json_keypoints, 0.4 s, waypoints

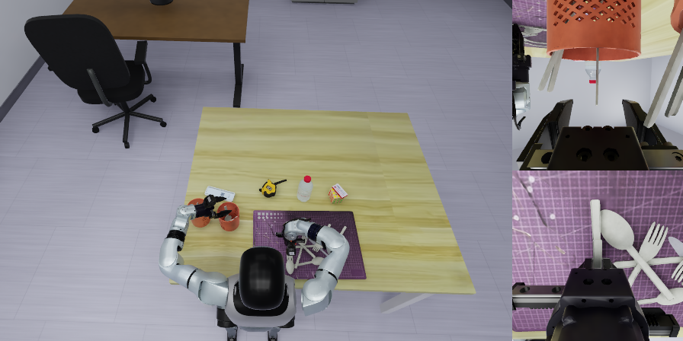R 265 -93 18, 2 -2 -100, 7 -100 2, 9. L 348 171 160, 45 -84 -31, 88 48 -1, 56. Camera -184 20 1184, 57 4 -82, 9 -100 1
{"right": {"points": [262.8, -90.5, 138.3, 263.5, -78.9, 18.0, 265.7, -107.5, 18.7]}, "left": {"points": [293.8, 271.4, 197.2, 381.5, 189.3, 160.0, 315.2, 153.1, 160.4]}}

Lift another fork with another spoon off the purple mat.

{"right": {"points": [264.2, -88.1, 169.7, 264.2, -79.1, 49.6, 265.9, -99.1, 49.7]}, "left": {"points": [293.8, 271.4, 197.2, 381.6, 189.3, 159.9, 314.8, 152.9, 160.3]}}
